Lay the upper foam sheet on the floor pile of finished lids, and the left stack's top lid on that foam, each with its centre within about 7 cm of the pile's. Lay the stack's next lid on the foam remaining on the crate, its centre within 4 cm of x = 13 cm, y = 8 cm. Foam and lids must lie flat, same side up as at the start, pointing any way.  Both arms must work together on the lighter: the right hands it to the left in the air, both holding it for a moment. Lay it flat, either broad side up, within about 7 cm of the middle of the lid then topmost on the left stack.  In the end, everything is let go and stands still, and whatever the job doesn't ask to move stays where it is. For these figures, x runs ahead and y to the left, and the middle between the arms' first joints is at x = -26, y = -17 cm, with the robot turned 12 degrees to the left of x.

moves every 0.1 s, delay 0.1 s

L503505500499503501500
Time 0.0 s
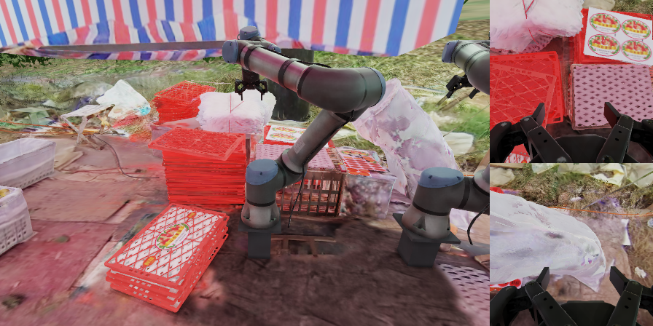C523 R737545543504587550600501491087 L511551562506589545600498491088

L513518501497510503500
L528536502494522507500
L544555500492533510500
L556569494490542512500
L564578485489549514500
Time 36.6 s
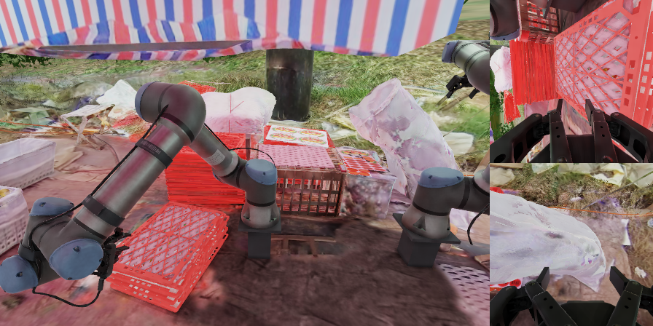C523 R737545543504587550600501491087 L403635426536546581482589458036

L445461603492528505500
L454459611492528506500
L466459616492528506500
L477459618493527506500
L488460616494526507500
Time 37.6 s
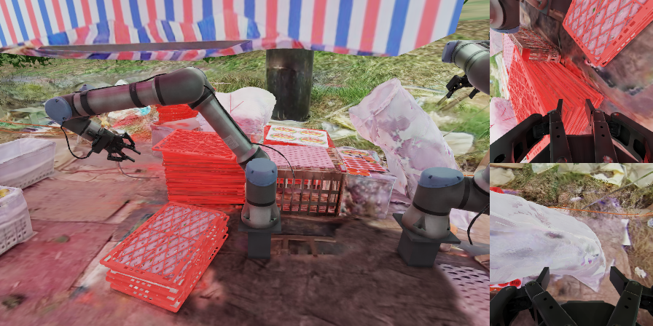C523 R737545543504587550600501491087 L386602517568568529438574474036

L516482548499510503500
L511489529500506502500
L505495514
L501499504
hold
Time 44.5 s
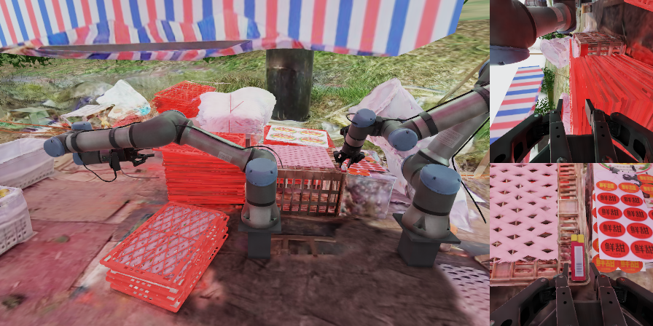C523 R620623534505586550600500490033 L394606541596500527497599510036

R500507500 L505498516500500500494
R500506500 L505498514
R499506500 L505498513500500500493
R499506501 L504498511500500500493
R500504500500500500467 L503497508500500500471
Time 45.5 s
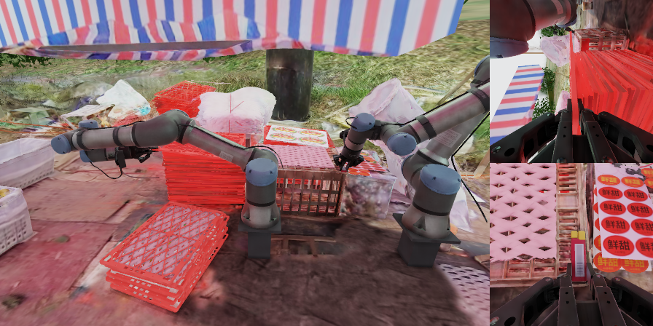C523 R620626534505586550600500490023 L397605548596500527497599510010

R499496500 L501492498
R500492500500499500490 L501488497
R500489500 L502483496
R500489500 L501483495
R500492500 L501488496
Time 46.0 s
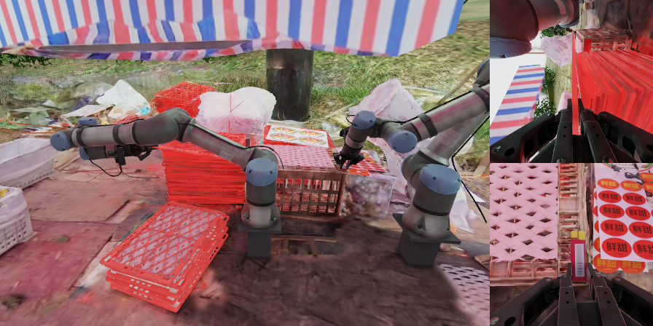C523 R620623534505586550600500491023 L397600548596500527497599510010

R500492500500495501490 L501488496
R499491500500491500490 L501487496
R499489500500488500490 L502483495
R500492500500491500490 L501487496
R500495500500495501490 L501492497
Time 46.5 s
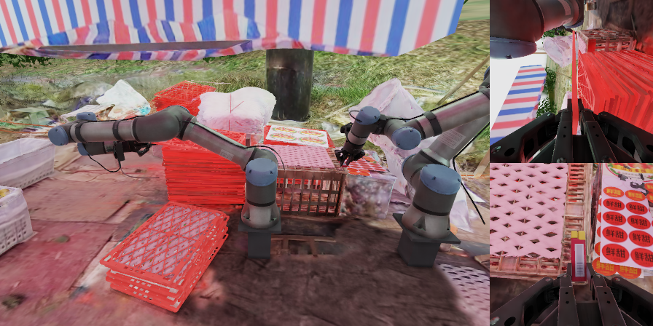C523 R620619534498586550600500503023 L398595546596500527497599510010

L500497498
hold
hold
R499500500499499499490
R496497500498497499490
R490493500497494498490
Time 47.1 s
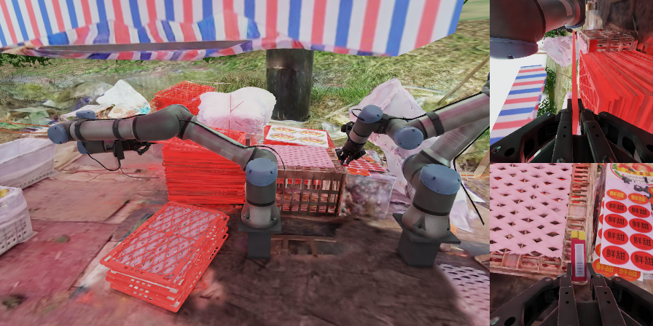C523 R619618534497587549600500506023 L398594546596500527497599510010

R484488499496491498490
R478484500495488498490
R473480500494485498490
R469476502494482498490
R466473503495479499490
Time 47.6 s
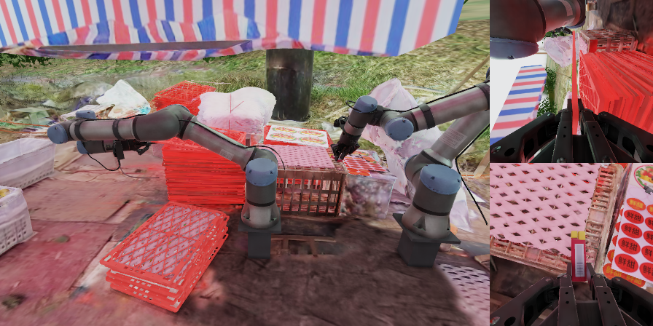C523 R609611534491591541597498525023 L398594546596500527497599510010

R464470505495477499490
R461468506496476500490
R459465508497475501490
R460465510498475502490
R460463512499474503490
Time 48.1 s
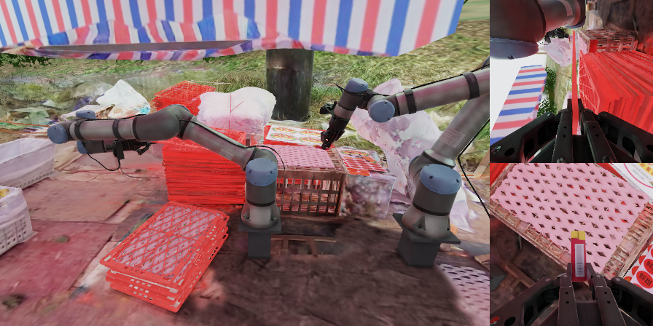C523 R594598536479593531583500556023 L398594546596500527497599510010

R462463514500474503490
R464463515502475504490
R467464516503476505490
R470466515504478505490
R473469515504480505490
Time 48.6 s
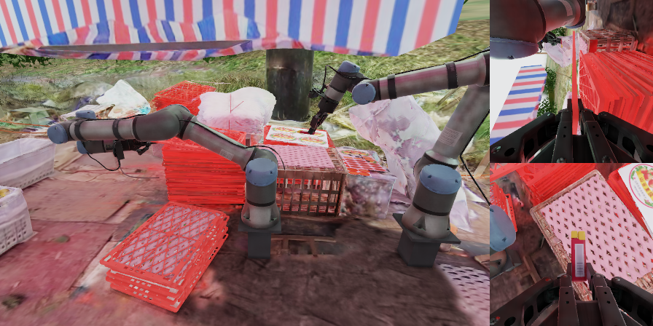C523 R578581543463590521554503584023 L398594546596500527497599510010

R477473513504483504490
R482478511504486504490
R488483508503490503490
R493490505502494502490
R496495503
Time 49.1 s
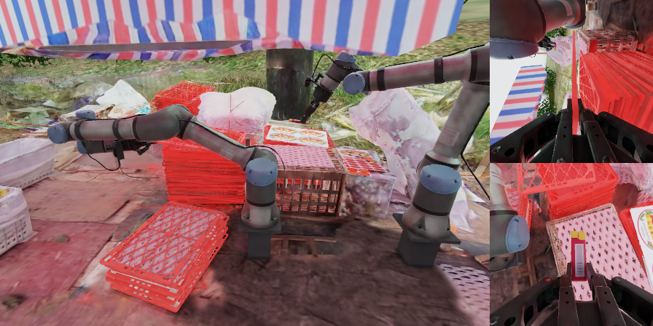C523 R569570548453587516533500594023 L398594546596500527497599510010

hold
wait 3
L501500500
L504498501
L508496501
L513493502500499500491
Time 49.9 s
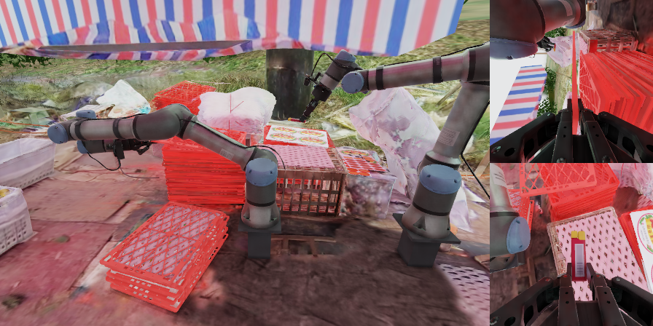C523 R568570548452587516532500595023 L399593546596500527497599510010

L518491503
L523490503500498499491
L529489503
L535488502500498499491
L541488502
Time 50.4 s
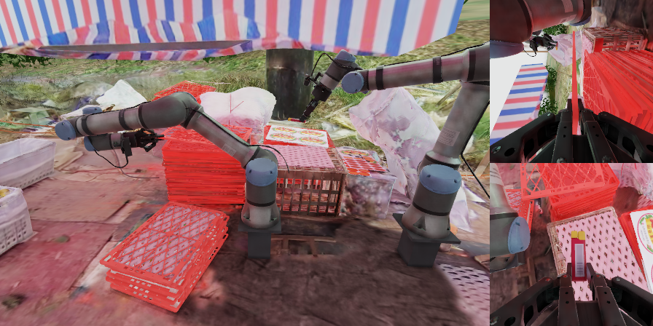C523 R568570548452587516532500595023 L408589546596500529497599510010

L548489502499498500491
L555491501
L561492500499498499491
L566495499500498499491
L571497499499497499491
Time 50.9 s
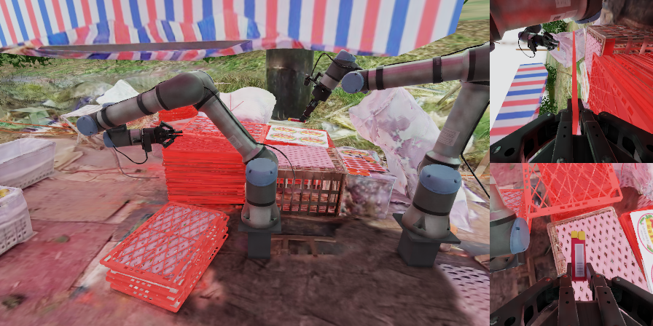C523 R568570548452587516532500595023 L432584546595499532498600509010

L576500498
L580503497499498500491
L581505495500498500491
L582508495
L582511494499498499491
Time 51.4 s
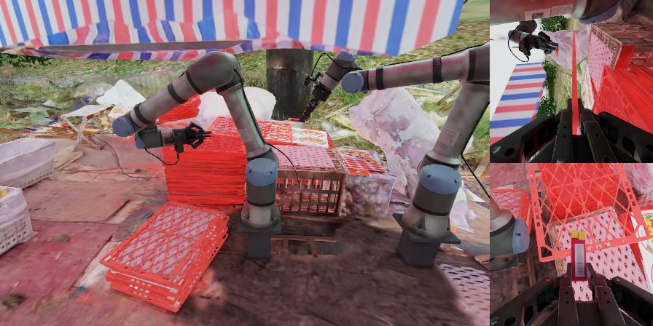C523 R568570548452587516532500595023 L471585543594499535498600508010

L581513494
L578515494499498499491
L573515494
L567516494500498499491
L560515495
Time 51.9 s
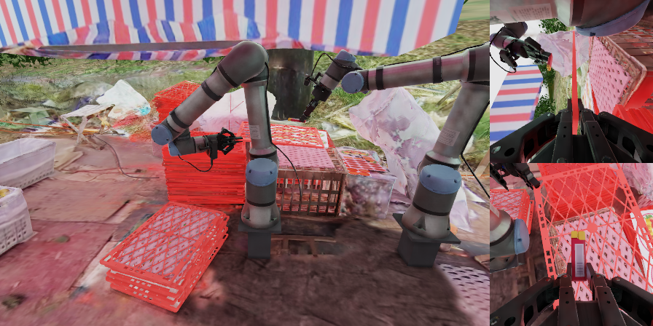C523 R568570548452587516532500595023 L505592540593499537498600507010

L551514496
L542512496500499500491
L531509497
L519505498
L508502500
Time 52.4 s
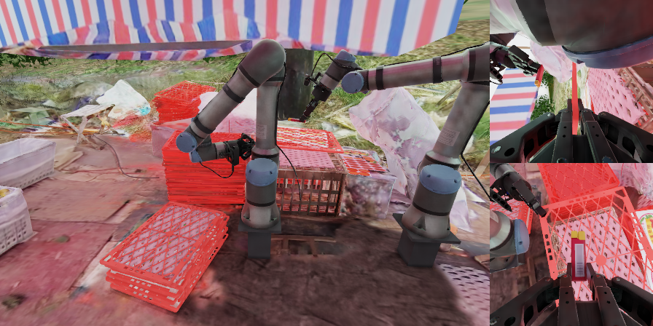C523 R568570548452587516532500595023 L523596538592499539499600507010

L502501500
hold
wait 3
L497511503
L489534508
L485556512
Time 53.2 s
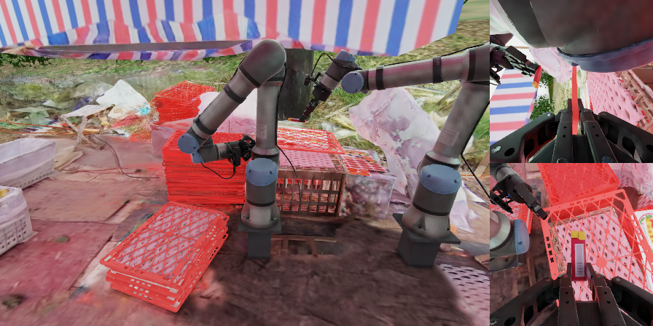C523 R568570548452587516532500595023 L522601539592499539498600507010

L488553511
L496529506
L500508502
hold
hold
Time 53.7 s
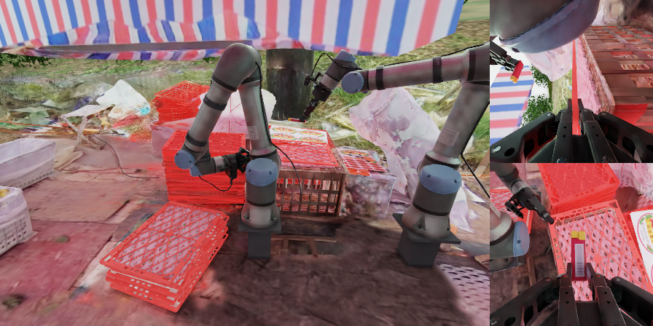C523 R568570548452587516532500595023 L519614542592498539499600507010

hold
L500504500
L499509500
L499512501
L499513501
L501508501498499504514
L502503500496499508510
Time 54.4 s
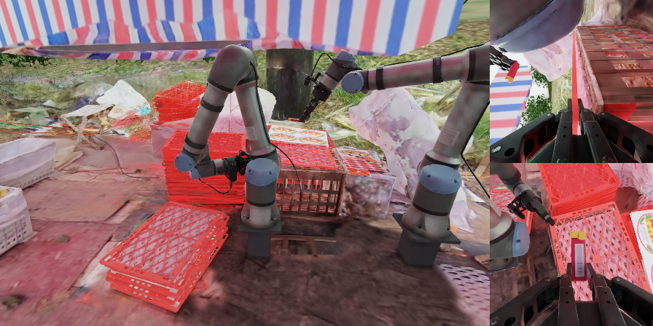C523 R568570548452587516532500595023 L519619542592499539498600507010

L502499501494499512514
L501498501494499512500
L501499501494499513508
L501498500494499514500
L496499498496499509505
